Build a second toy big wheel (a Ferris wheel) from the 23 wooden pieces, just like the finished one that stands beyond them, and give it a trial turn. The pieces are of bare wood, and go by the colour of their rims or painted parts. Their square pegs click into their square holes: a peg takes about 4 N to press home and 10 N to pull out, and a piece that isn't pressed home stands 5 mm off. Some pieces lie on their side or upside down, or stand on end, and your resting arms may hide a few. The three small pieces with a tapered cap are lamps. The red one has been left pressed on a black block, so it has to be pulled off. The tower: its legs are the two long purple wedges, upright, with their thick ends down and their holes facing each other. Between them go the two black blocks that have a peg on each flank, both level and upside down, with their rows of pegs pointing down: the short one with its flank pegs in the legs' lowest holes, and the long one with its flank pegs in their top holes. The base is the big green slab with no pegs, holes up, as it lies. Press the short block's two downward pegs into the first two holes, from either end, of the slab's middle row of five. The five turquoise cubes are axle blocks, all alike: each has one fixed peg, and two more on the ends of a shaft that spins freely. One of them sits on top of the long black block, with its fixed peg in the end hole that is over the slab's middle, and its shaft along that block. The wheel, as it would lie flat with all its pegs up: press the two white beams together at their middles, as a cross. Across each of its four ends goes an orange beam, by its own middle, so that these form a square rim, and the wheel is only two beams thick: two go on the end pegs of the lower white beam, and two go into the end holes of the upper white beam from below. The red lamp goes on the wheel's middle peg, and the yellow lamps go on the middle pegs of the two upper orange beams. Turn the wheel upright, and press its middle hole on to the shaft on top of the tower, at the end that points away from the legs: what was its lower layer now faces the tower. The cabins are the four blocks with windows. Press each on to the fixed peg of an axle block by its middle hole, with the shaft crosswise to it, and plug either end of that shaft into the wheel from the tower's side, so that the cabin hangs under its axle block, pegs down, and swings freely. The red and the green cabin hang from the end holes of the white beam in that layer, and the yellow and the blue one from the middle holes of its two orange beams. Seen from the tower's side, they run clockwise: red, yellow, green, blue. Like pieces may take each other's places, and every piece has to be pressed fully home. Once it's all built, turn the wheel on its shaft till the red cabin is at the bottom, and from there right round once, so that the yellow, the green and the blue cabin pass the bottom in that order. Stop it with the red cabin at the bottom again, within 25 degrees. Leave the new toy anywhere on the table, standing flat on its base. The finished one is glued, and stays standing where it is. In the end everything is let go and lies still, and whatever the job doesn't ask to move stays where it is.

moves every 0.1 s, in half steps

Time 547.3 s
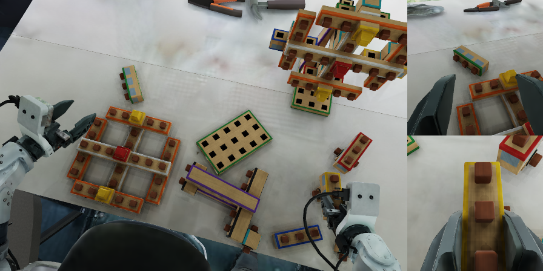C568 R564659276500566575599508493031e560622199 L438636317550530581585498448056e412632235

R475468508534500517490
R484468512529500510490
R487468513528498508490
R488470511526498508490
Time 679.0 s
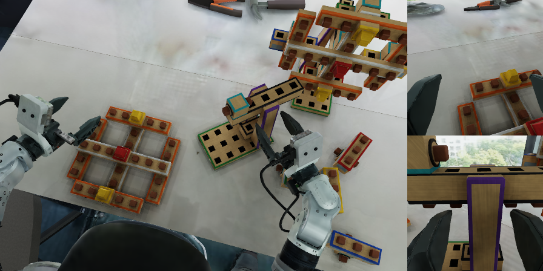C568 R531637311455499589589501545056e532648229 L437636317550531581585498448082e409627235

R492502518
R494504511
R497504507
R499502504500500498460
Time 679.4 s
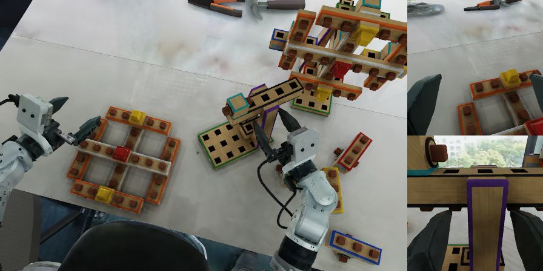C568 R530638312455499589589500545049e532647230 L437636317550531581585498448082e409627235

R498502502500500498460
R498500502500500498460
R497500503500500498469
R497500503500500500469
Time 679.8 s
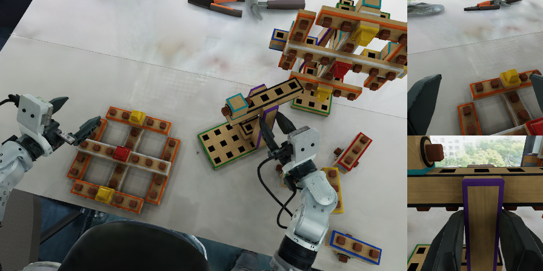C568 R530638313456499590590500544031e532647231 L437636317550531581585498448082e409627235

R498500500500500500469
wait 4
R500506500498500500490
R500512500494500501490
R502518500492500500490
R502524500490500500490
R504530499488502501490
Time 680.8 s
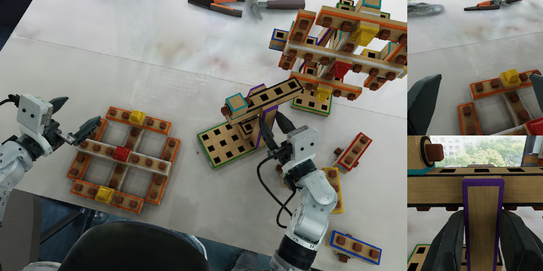C568 R530638313456499590590500544031e532647231 L437636317550531581585498448082e409627235

R503532497486502501490
R503530497488502501490
R503530497488502501490
R503530497488502503490
R503530497488502503490
R503530497488502503490
R503530497488502501490
R503530497488502503490
R503530497488502503490
R503530497488500503490 L505506495497512507473
R503530497488500501490 L510510490495526515473
R503530497488502503490 L511516485493534522486
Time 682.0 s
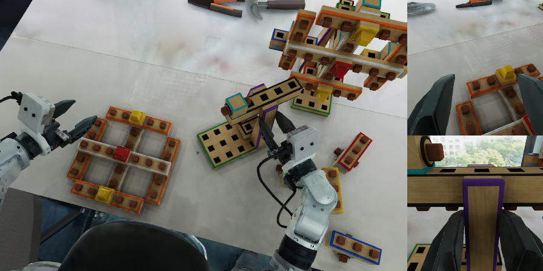C568 R530638313456500590590500544031e532647231 L439636316556535575580502440056e408625236

R503530497488502503490 L509520484493534522500
R503528497488502503490 L509520484492534520500
R503530497488502503490 L509520486492534520500
R503530497488502503490 L509518486491536523500
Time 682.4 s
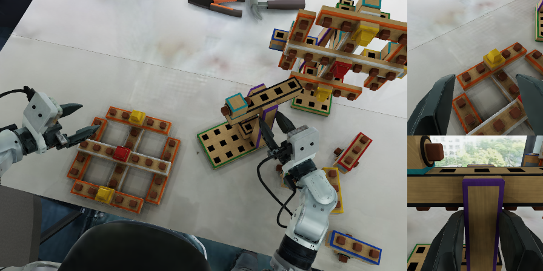C568 R530638313456500590590500544031e532647231 L441639313566546560564508423056e407619240

R503528497488502503490 L509520484491536523500
R503530497488502503490 L509520484491536523500
R503530497488502503490 L509520484490536521500
R503530497488502503490 L506520482490534521500
